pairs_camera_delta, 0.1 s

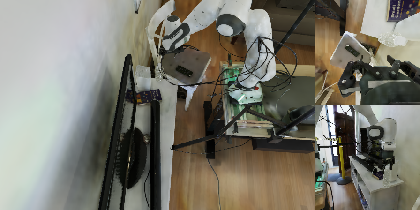R 85 -361 1436, -2 45 89, -98 15 -10, 87. Camera 1309, 0 -45 -89

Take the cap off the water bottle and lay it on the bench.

position x=-28 y=+17 z=-46 rotation rx=-0.2 ry=+5.0 rz=+7.7 grip=+1
